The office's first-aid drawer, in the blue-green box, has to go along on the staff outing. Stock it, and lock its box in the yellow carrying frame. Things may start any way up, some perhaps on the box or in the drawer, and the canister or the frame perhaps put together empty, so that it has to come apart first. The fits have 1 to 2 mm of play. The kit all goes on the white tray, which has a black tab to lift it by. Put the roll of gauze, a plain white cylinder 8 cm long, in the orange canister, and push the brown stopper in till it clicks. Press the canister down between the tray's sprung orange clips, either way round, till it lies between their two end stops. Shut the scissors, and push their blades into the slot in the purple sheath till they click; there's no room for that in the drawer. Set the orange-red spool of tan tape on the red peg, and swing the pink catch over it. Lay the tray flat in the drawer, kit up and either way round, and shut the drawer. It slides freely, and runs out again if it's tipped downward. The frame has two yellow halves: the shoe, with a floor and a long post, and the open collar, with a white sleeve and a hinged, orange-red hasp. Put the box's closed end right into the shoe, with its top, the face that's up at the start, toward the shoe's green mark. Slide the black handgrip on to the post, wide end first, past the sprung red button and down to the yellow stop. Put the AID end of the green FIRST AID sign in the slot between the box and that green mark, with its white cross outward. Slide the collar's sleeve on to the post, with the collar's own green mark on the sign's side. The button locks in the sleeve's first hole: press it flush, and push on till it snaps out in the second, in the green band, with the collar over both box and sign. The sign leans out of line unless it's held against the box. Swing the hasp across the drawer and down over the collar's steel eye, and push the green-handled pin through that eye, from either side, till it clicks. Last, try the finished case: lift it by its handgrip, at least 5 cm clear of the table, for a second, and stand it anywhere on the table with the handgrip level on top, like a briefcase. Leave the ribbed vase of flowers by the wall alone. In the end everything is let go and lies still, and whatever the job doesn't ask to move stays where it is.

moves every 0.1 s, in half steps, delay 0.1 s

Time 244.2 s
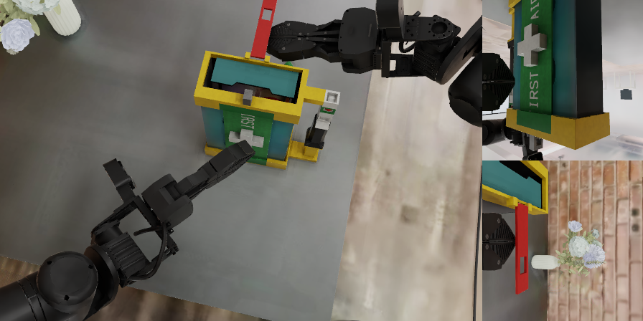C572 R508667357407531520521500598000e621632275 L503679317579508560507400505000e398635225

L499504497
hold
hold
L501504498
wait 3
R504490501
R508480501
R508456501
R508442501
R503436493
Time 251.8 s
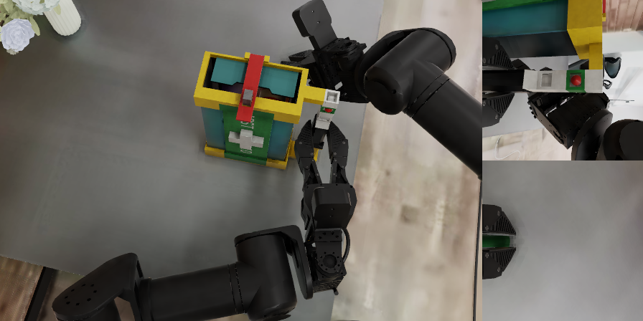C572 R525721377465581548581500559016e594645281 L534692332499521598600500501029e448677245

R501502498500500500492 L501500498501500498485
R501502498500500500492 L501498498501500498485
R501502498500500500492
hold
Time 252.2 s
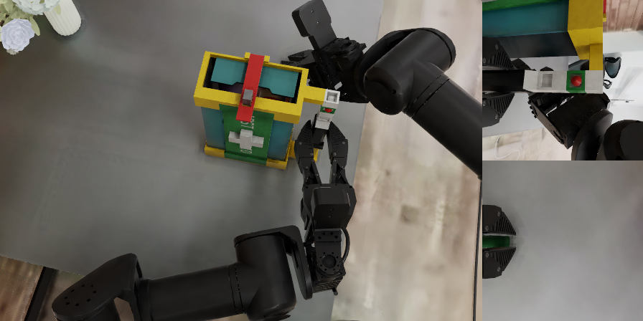C572 R525721377465580548581500559015e594645281 L534692332499521598600500501029e448677245

R503504499
R503504499
R503504499
R503504499
R503504499
R503504499
R501504498
R501504498
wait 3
R501488498
R501476498
R499434502
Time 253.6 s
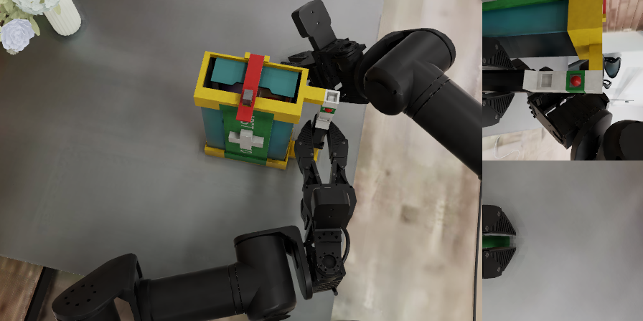C572 R525720377465581548581500559015e594645281 L534692332499521598600500501029e448677245

R498398506
R496360509
R495346507
R495338509e492446514
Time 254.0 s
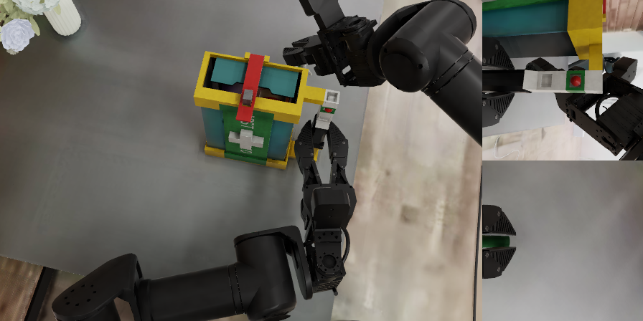C572 R525701376466582547581500559015e596637283 L534692332499521598600500501029e448677245

R493338506504498501490e482444514
R485342501503496503490
R485342501
R484350496503494503490
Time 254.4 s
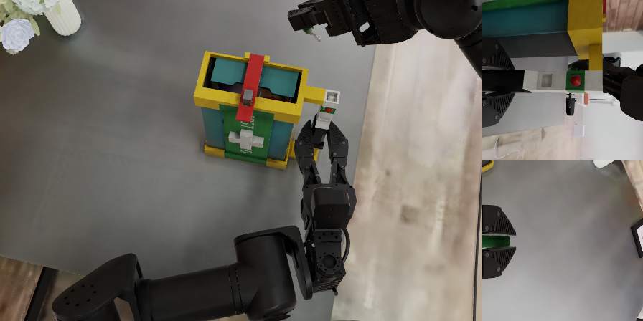C572 R525672376465581547580500560015e594625286 L534692332499521598600500501029e448677245

R480356490503492503490
R469378475502488501490
R452394462502480501490
R427440433502468501490
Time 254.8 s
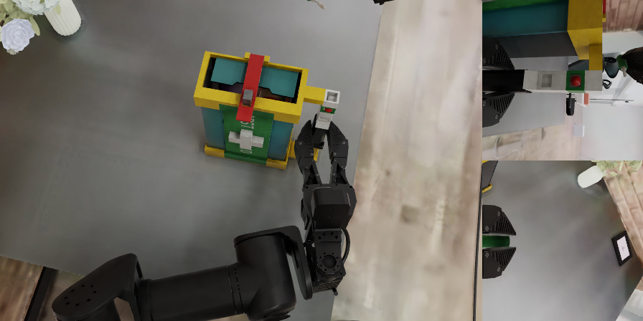C572 R520647371461581544575501566015e589610286 L534692332499521598600500501029e448677245

R407474413504458500490
R396498397503452499490e505486498
R399502401503452499490e500478496
R408500404503454497490
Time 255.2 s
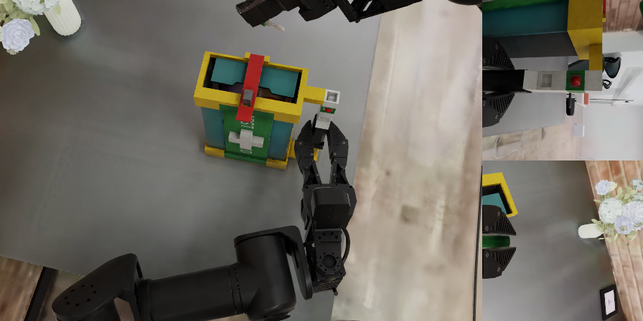C572 R500642353448580530551501586015e587605286 L534692332499521598600500501029e448677245

R407500404503454497490
R420532419503462499490
R441564443503474499490
R480580464501486498490
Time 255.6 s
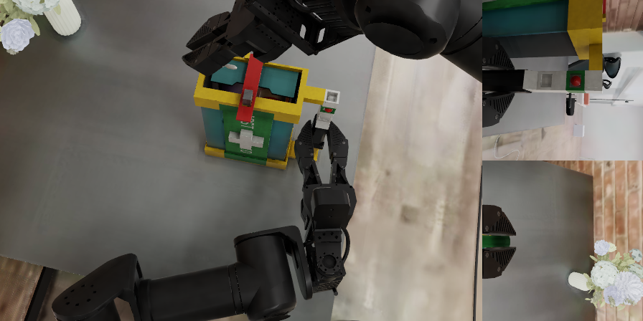C572 R482645336442580516525499597015e585605286 L534692332499521598600500501029e448677245

R502572477498492499490
R517538494
R519512495
R510496497e516488498
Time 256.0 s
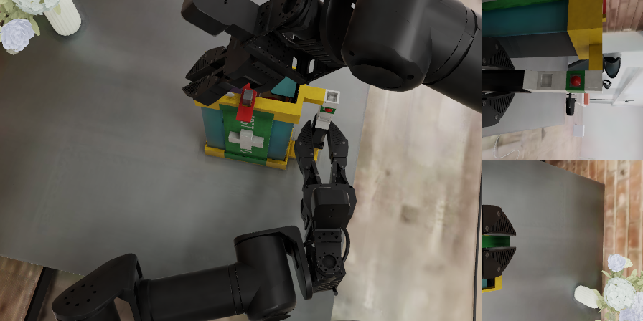C572 R483657332441580512520500598015e588611287 L534692332499521598600500501029e448677245

R503498499e509488499
R503498503
R502496501
R502496501
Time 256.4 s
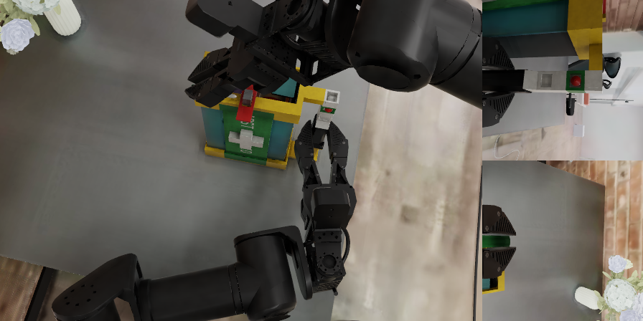C572 R483657331441580511519500598015e590610286 L534692332499521598600500501029e448677245

R502496501
R502496501
hold
hold
hold
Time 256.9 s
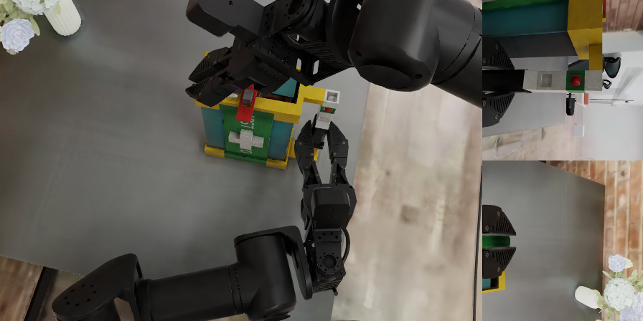C572 R483656331441580512520500598015e590610286 L534692332499521598600500501029e448677245

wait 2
R506502500
R513502501501502503490
R516502498
R517502496
R517502496
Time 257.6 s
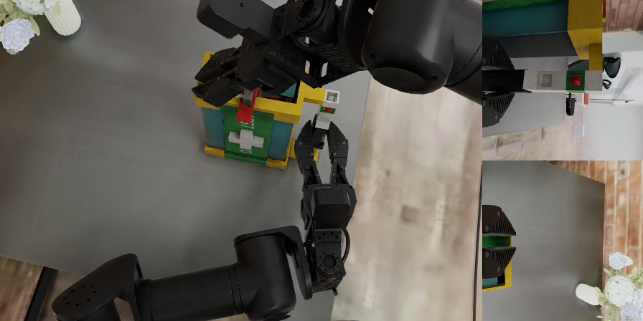C572 R486656332441579513520499598015e593611286 L534692332499521598600500501029e448677245

R517502496
R517504494
R519504496
R522504498
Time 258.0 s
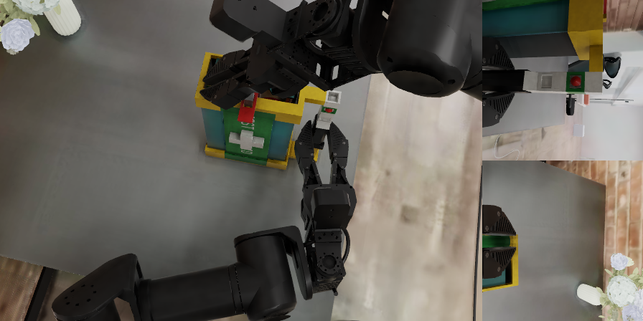C572 R489656330440579513520499598015e596611286 L534692332499521598600500501029e448677245

R520504497e521492495
R520504497e521492495
R522504500
R514504501
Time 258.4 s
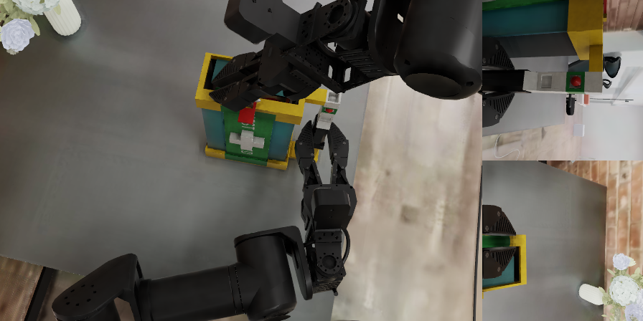C572 R492656330440579512520500598015e600611285 L534692331500521598600500501029e448677245

R511504504 L497500503
R509506504 L495500502
R509506504 L495500502
R509506505 L494500504
R509506505 L494500504
R509506505 L495500502
R509506505 L495500502
R504506506 L495500502
R499506508 L494500504
R493506508 L494500504
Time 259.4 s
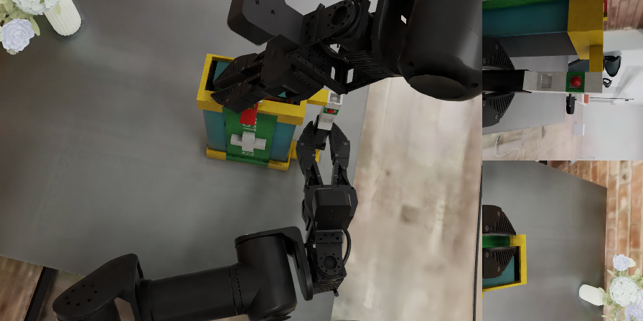C572 R492656329440579512520500598015e600611285 L534692331500521598600499500029e448677245

R489504506 L495500502
R492502505 L495500502
R497502503
hold
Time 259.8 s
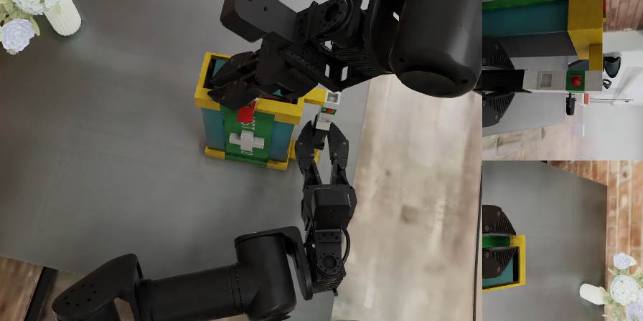C572 R491656330440579513520500598015e599610285 L534692331499521598600500501029e448677245

hold
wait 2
R499502502500500500516
R500502500500500500516
R500502500500500500513
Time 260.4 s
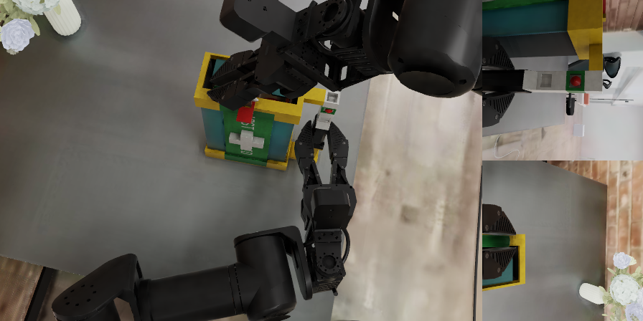C572 R491656330440579513520499598021e599610285 L534692331499521598600500501029e448677245

R499500497500500500505
hold
R497500497
R498500495
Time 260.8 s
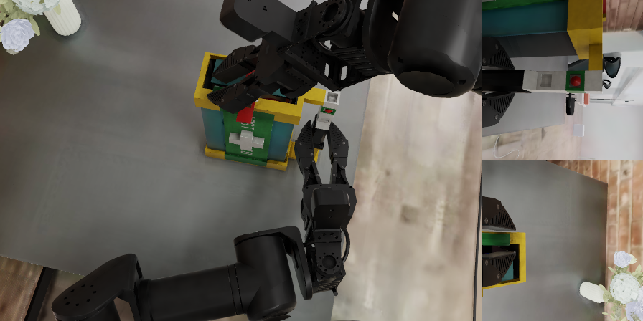C572 R491656331441579513521499598029e599610285 L534692331499521598600500501029e448677245

R504490495
R510478495
R524450492
R537430488499498504500 Le506514485
R572440474496498522500 Le507516481
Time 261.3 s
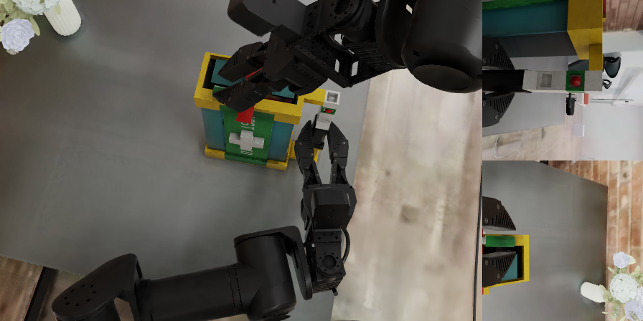C572 R495651329441580512520500598029e603609283 L534692332500521598600500501029e448678245

R606462460492500538500
R634502464495508541500 L496490500498500495490
R636520465501512541500 L493480502498500489490
R638544470506520534500e655566337 L480452503497498475490e482508480
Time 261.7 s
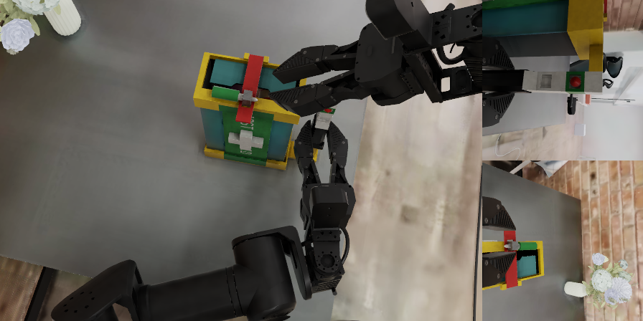C572 R515643323422561513521507598029e631616269 L533691332500522598600497500029e447679242

R638560481511528528500e626526319 L471432504493500463490e473508477
R631578484512532520500 L466420506492500454490
R627594487510536513500 L466418506493500452490
R613608490506530507500 L464424505495502451490
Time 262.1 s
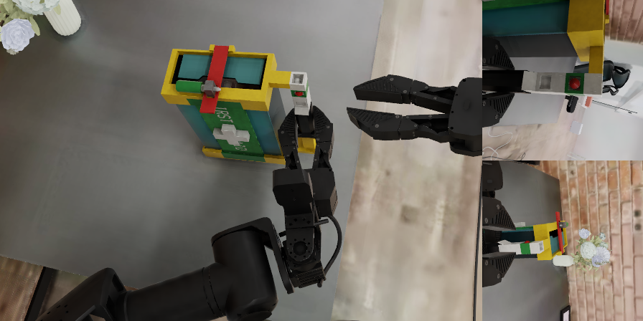C572 R542652322416541536540501592029e655620236 L526680333505528596596472503029e442680239

R603618495501526503500 L458428507495502451490
R576608504497518501500 L454438508493500452490
R557600509496510500500 L455442506493500452490
R532568512 L452446507495502453490
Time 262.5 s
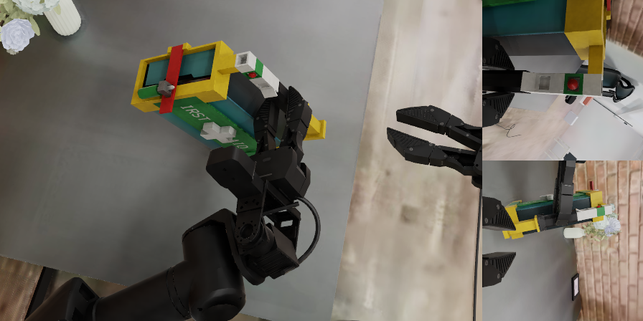C572 R560672323422537550554499584029e658615224 L516669335515531594581442507029e434679234

R517546507498504499500 L450446508495502453490
R504518501 L445448509495500453490
R501508498 L445442509497500454490
L442434512497498452490
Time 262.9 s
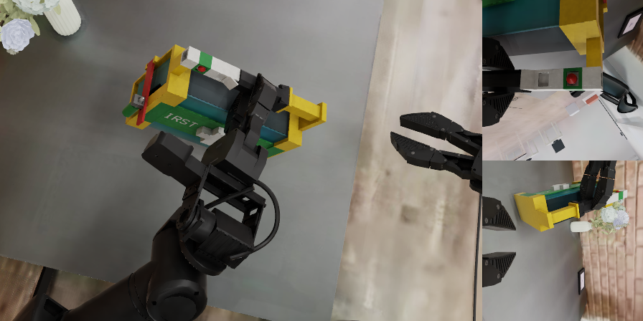C572 R564680324423537552555499583029e658617226 L505663337526533591557419513028e427678228

L439426513499496452490
L441430514501498453490
L442438512501498453490e470486478
L449448510501496460490e478488481
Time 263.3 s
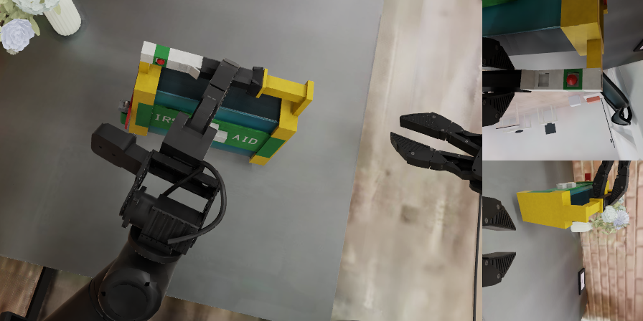C572 R564680324423537552555499583029e658617226 L494656340536529589526405520028e422676223

L458452509503498469490
L474458505504500478490
L481462504505498487490
L493466502507500492490
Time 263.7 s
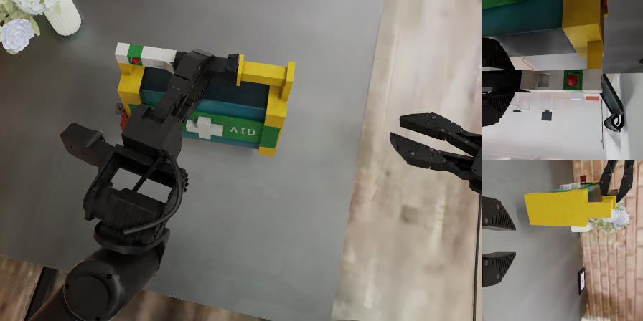C572 R564680324423537552556499583029e658617226 L486653341539525588506403525028e419675220

L500468500510500497490
L503470499509500499490
L503472499507500498490
L505472498507500498490
